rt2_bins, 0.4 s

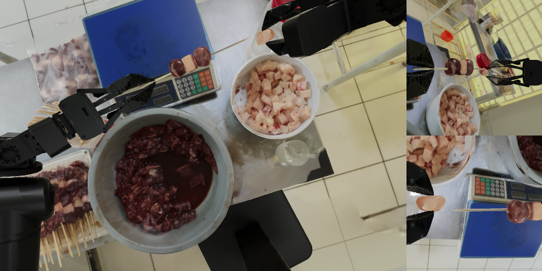R 487 -232 277, 41 25 -88, 91 -3 41, 26. L 506 37 287, 13 -93 -35, -91 3 -42, 3. Camera 327 -6 735, 7 -2 -100, -45 -89 -2

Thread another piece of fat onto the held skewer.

0 131 130 133 128 127 128 197 128 128 128 128 128 128 255
